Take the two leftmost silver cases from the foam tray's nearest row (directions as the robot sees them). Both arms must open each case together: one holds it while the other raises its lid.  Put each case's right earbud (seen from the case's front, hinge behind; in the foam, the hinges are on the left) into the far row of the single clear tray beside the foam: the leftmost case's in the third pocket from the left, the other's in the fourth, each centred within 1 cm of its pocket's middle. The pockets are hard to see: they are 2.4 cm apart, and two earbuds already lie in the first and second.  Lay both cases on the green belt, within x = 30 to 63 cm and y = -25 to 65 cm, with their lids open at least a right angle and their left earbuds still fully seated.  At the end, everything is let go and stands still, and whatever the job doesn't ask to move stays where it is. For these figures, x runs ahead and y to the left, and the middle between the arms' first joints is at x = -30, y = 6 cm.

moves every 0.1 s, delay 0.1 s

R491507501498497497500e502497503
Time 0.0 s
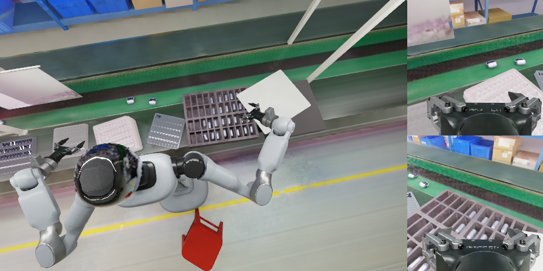C576 R561736353447559561575500566102e568706227 L307737302514559580598501482102e340704164

R466525500493488489500e508489513
R435548495487475479500e516478527
R414565482483464471500e520470541
R408571464484457467500e519467550
R411568448487452468500e515469555
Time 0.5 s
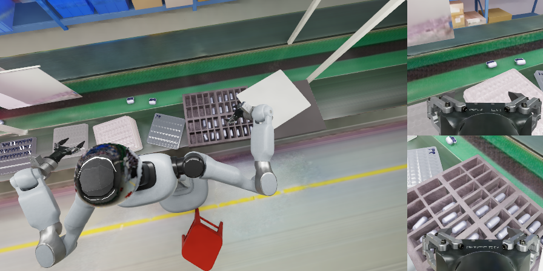C576 R538758349456585528545493589102e573698239 L307737302514559580598501482102e340704164

R422559437490452473500e510473557
R436545436493456479500e505479553
R452529443496464486500e502486543
R470515462498477493500e500492527
R486506482498491498500e500497511
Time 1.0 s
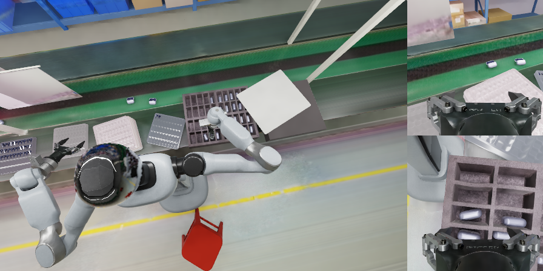C576 R507781322488599496473500596102e577687262 L307737302514559580598501482102e340704164

R497502496
hold
hold
hold
hold
R500503499501499498464
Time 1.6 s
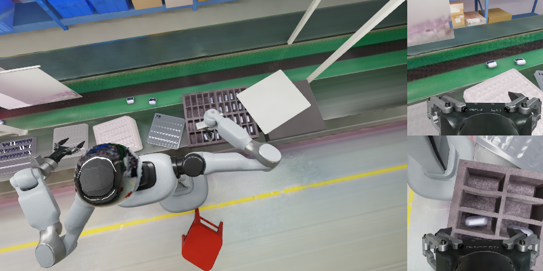C576 R505782320489599494468502595102e577687265 L307737302514559580598501482102e340704164

R500507499501498497464
R498509497501498497472
R500509498501498497491
R499509497501498497500
R499509497501498496500
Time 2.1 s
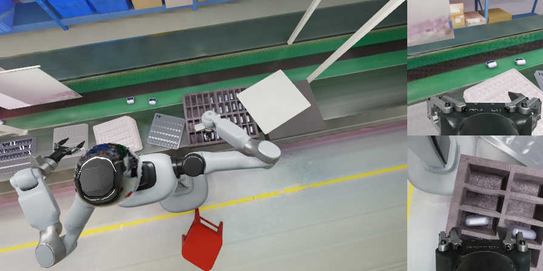C576 R506786319494600496466502594067e577686268 L307737302514559580598501482102e340704164

R499509497500498497500
R498509498
R500509499
R500509499
R500510500
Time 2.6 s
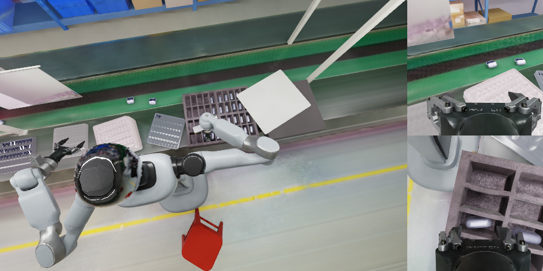C576 R505790318497600496464502593067e576685273 L307737302514559580598501482102e340704164

R500510500
R500510499
R500509499
R500506499
R500505500
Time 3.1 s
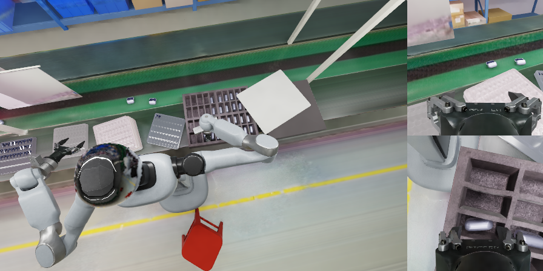C576 R505794318498600496464502593067e576684276 L307737302514559580598501482102e340704164

R500506500
R500506500
R500506499500500499493
R500506500500500499493
R500505500500500500495
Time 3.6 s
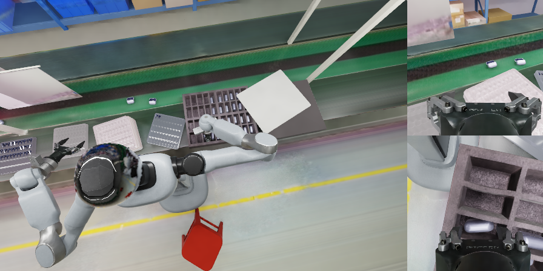C576 R505797318498600496464503593063e575684278 L307737302514559580598501482102e340704164

R500503500500500500495
hold
R500501500500500500490
R500501500501500500491
R500501500501500500491
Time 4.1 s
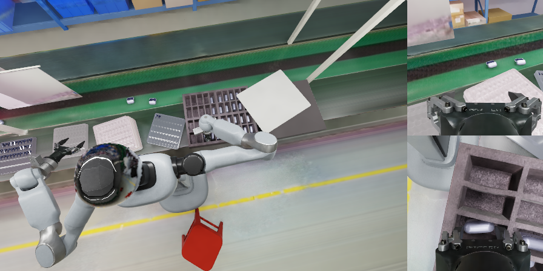C576 R505798318498600496464503593059e575684278 L307737302514559580598501482102e340704164

hold
hold
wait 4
R500493500
R500486500
R499472501
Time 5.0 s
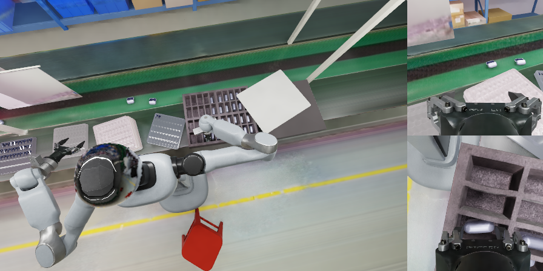C576 R506797318499600496464503593059e575685276 L307737302514559580598501482102e340704164

R499462502
R498454504500500506490
R497450504500500512490
R500469506501502508490
R501490506502502502490
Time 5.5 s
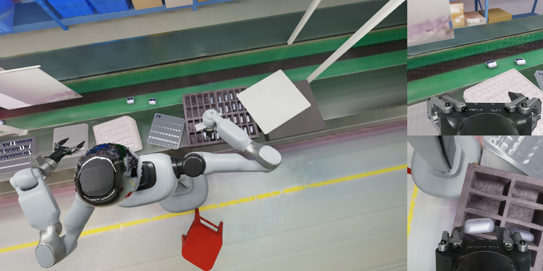C576 R505777317490599494463502593059e577687263 L307737302514559580598501482102e340704164

hold
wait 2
R498499503500500501490e500499502
R490498508500500503490e500497511
R480498517499500506490e499493525
R469496525499501508490e497490538
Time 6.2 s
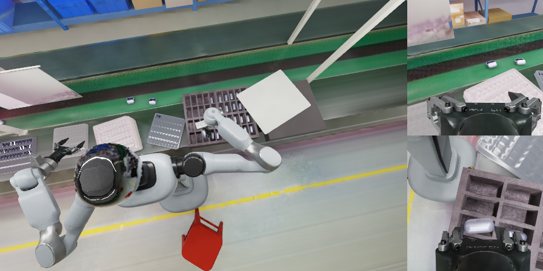C576 R502775320485599494465500594059e577687265 L307737302514559580598501482102e340704164

R459495532499502509490e494489548
R447493534498502511490e489490557
R437491537497503513490e484491561
R429488539496504514490e478493564
R422487537495505514490e472497564
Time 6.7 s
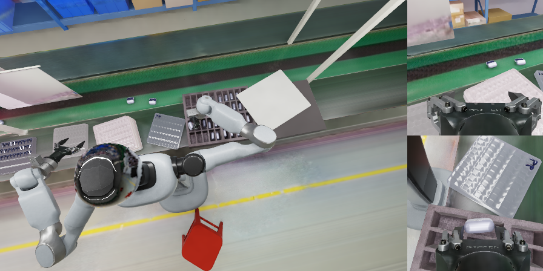C576 R474771335464593491470498595058e571683290 L307737302514559580598501482102e340704164

R419486533495506514490e467501561
R418486528494506513490e464505556
R422486523493506512490e463507550
R427487518493506511490e464509542
R440489513494505508490e469509532
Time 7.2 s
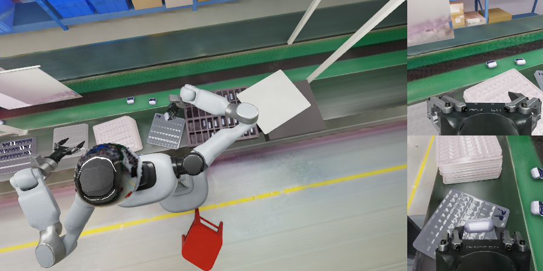C576 R433763349441579486481503598058e555684317 L307737302514559580598501482102e340704164

R455492508495504506490e475507523
R472495505497502504490e485504513
R489499502e494502505
R497500501
hold
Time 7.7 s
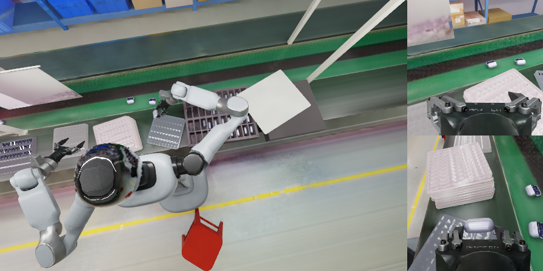C576 R417760352434574484485508599058e546686326 L307737302514559580598501482102e339703165

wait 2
L501500502e498500501
L505500509501503500500e491499505
L513500519501507500500e481497511
L518501528501510500500e472495517
L524501535502512500500e466493523
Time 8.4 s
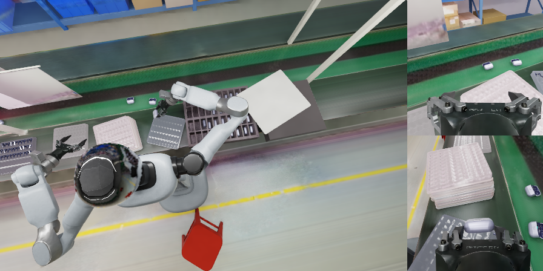C576 R417760352434574484485508599058e546686326 L310737308519558579597501475102e334702168

L530502540502514499500e461491529
L537504543502516499500e458489537
L544505546502518499500e456487544
L550507545501519499500e457485551
L555510543501519500500e459482557
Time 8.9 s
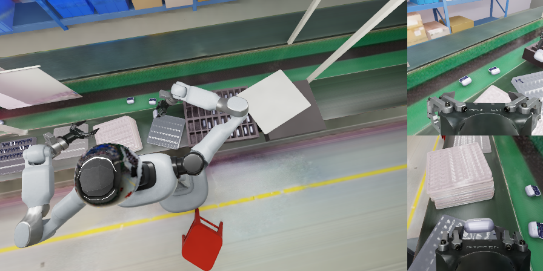C576 R417760352434574484485508599058e546686326 L330738329542555572586502449102e314697187

L559512539500519500500e463480562
L564515534499520500500e468478568
L565517529499520500500e474477572
L565520523498519501500e482476574
L562523517497517502500e490476574
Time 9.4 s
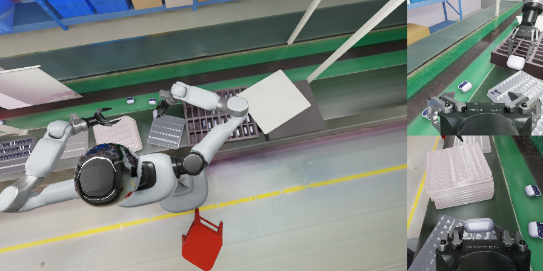C576 R417760352434574484485508599058e546686326 L363745348565555553562502422102e297686221

L561522513498517502500e497476573
L555524508498516503500e504475571
L551525504497514503500e510477567
L546525501497513503500e514479561
L539523499498512504500e517482554
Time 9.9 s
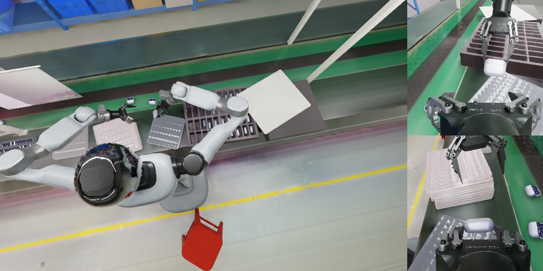C576 R417760352434574484485508599058e546686326 L393756352575560529536500407102e297674256

L533521498499510504500e518484546
L527519497499508503500e518486539
L520515497499506503500e516489530
L513511498499505502500e513492521
L508505499e508496513
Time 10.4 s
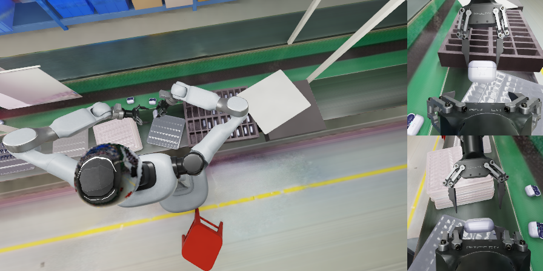C576 R417760352434574484485508599058e546686326 L408766350575564516521500402102e305667277

L502503501e503498505
hold
hold
hold
hold
L504497501500500500467
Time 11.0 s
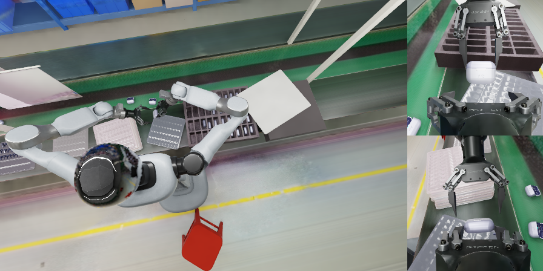C576 R417760352434574484485508599058e546686326 L410767350575565515520500402102e307666280

L508494502500500500467
L510492502501500501475
L510492502501500501493
L511492501
L511492502
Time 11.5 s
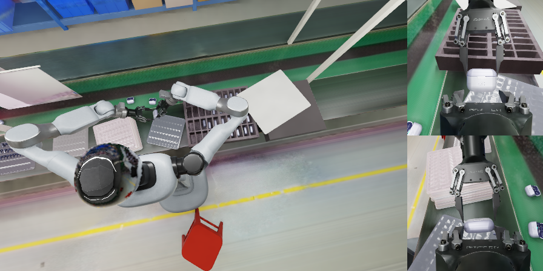C576 R417760352434574484485508599058e546686326 L413764351574565515520500402069e308664282

L507494501501500500478
L502497500501500500478
L500499499500500500484
L500500500500500500489
L500500500500500500489
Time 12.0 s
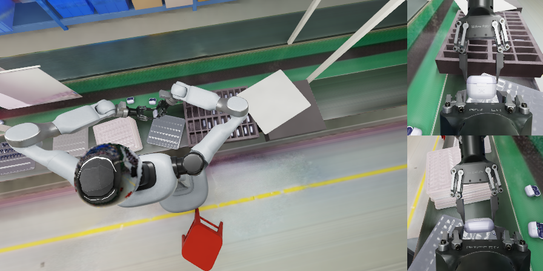C576 R417760352434574484485508599058e546686326 L415762352574565516520501402058e309664282

L500500500500500500489
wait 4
R501499500500500500514
R501498500500500500510
R500495500500500508507 L496496499501500493490
R499493501499501515500e513495488 L492493498503500485490
R503497501498501517500e514495487 L487495499503500483490
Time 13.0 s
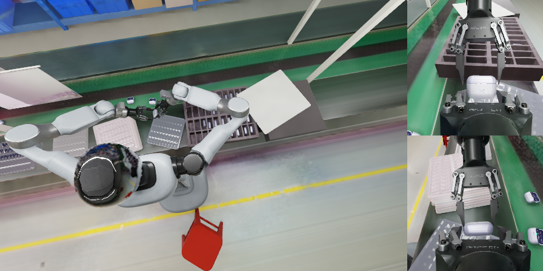C576 R416757352428567484484506598067e548687325 L415761352579559517520501402058e308666281

R505497503499501516500 L488495499503500483490
R501496502499501516460 L489493501503499484490
R495495499498500515460 L489494500502499485490
R494495499499500510460e497494504 L493495501502500490490
R494495501499501510468e494489507 L493496501502500491490
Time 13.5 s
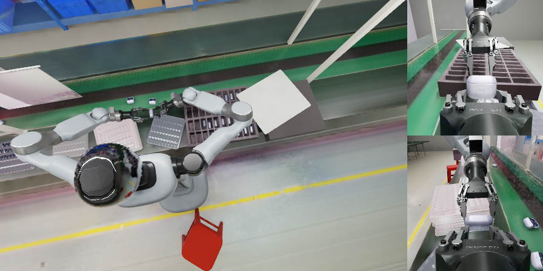C576 R414753351411543482482504598032e552690321 L410757350592533519520500402058e303676275

R492493500500500512480 L494492501503500488490
R493497500499500510491 L493496499502500489490
R491497499499499510500 L492496500501500490490
R488494498499499511500e487498512 L493494501502500489490
R488495497499499511500e484495515 L493496501502499489490
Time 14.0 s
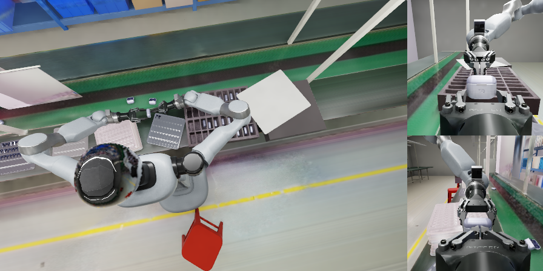C576 R409749351404523481481501598004e549690323 L407754350597514519519500402058e302683275

R494500499500499505500 L496498500501500493490
R495502499
R493501499 L501498502
R493497498e491485508 L501498501
R495494497e491481508 L503497500
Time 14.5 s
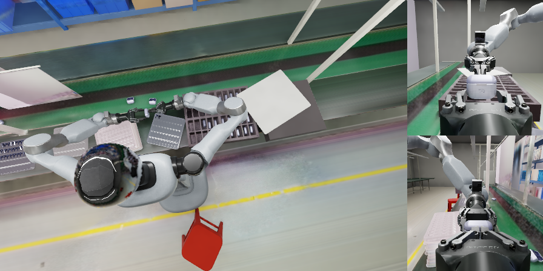C576 R406747351403516481481500598003e545688327 L405754350598506520520500402058e303686275

R496494496 L504496499
R497495497 L503497500
R495495498 L502497500
R494496498 L501498500
R492497497
